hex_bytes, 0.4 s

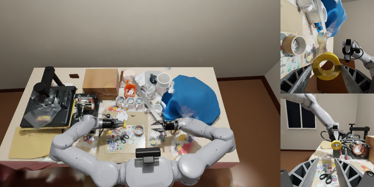R 71 1154 414, -100 0 -6, -6 0 100, 27. L -143 1182 439, 94 34 7, 34 -94 2, 49. Camera 1391, -1 86 52, 100 1 0

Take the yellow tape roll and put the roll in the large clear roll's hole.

800800800800800800A96766A83C834E1806807E57
